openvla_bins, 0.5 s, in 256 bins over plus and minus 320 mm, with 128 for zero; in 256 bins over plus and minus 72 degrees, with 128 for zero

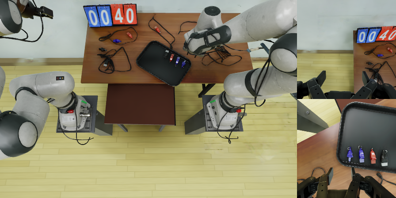R 278 -287 1060, -1 29 96, -91 -41 12, 49. L -512 -396 800, -3 -19 98, 100 -1 3, 89. Camera 1048, 1 -30 -95

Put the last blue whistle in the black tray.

132 126 122 128 128 128 138 128 128 128 128 128 128 255
